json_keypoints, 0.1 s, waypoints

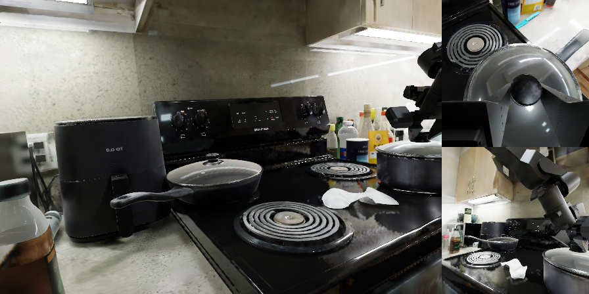R 302 -336 124, 43 -44 -79, -72 -69 0, 35. Camera 81 463 219, 82 -56 -13, -57 -82 -7
{"arm": {"points": [251.0, -282.4, 218.9, 321.8, -316.7, 124.3, 282.5, -354.7, 124.4]}}

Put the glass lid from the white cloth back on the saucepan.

{"arm": {"points": [251.1, -282.2, 213.2, 309.0, -329.0, 118.6, 294.5, -342.8, 118.7]}}
